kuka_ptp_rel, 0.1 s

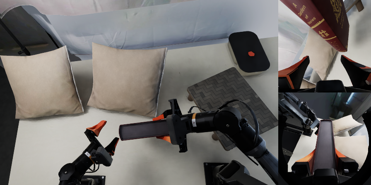R joints 39 64 -64 44 63 -79, 160 -33 335, 12 78 -61, 96 8 28, 52. L joints 2 42 -7 83 -40 -12, 198 161 197, 76 -60 -26, -52 -32 -79, 100. Camera 3 6 965, 42 2 -91, -9 -99 -7

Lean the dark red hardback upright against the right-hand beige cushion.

R: PTP_REL {A1 0.65, A2 2.35, A3 -1.87, A4 -0.27, A5 -0.10, A6 2.01}
R: GRIP(11.5)
L: PTP_REL {A1 0.16, A2 -1.54, A3 0.06, A4 -0.04, A5 1.56, A6 -0.12}
L: GRIP(99.8)
